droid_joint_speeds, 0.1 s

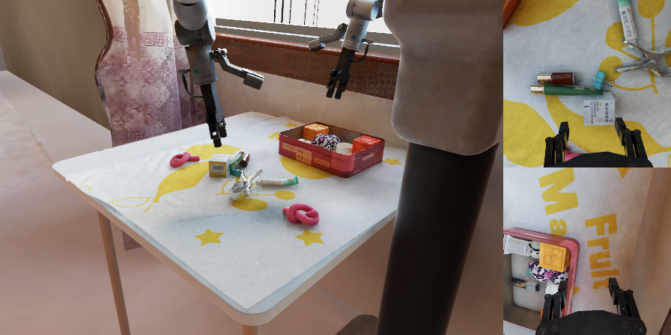R joints 73 60 -86 -78 107 68 -9, 468 -310 142, 10 26 -96, 20 -95 -23, 56. L joints -90 19 122 -60 -22 -15 -64, 481 121 93, -13 -14 -98, -68 73 -1, 62. Camera -225 623 384, 70 -60 -40, -65 -76 0

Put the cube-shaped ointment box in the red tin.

[0.00, 0.00, 0.00, 0.00, 0.00, 0.00, 0.00, 0.22, -0.10, -0.08, 0.35, 0.11, -0.24, -0.28, 0.11, 0.14]
